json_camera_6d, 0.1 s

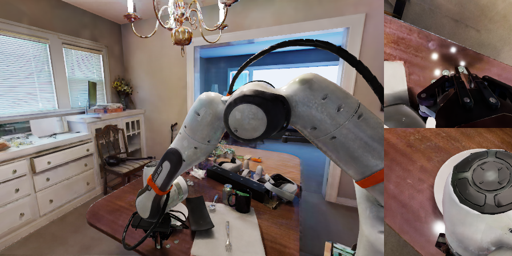R -131 464 747, 1 98 22, -99 -2 16, 17. Camera 621, 0 -98 -20
{"arm": {"position": [-0.131, 0.464, 0.747], "rotation": [-0.160, 0.216, -0.963, -0.987, -0.021, 0.159], "gripper": 0.017}}

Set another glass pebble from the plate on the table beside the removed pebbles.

{"arm": {"position": [-0.132, 0.470, 0.746], "rotation": [-0.144, 0.201, -0.969, -0.990, -0.025, 0.142], "gripper": 0.003}}
